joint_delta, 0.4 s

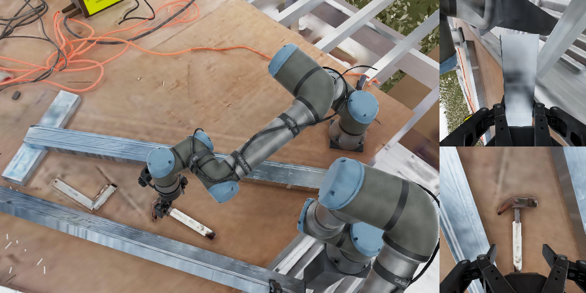R joints -44 -133 -59 -77 92 68, 629 220 131, 0 0 -100, -38 -93 0, 88. L joints -15 -101 -124 -92 73 -96, 264 427 66, 7 -74 -67, 8 68 -73, 44. Camera 393 636 1287, 9 -50 -86, -99 -17 0

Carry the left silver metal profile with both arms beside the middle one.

R500500500500500500499 L478649404637519470460
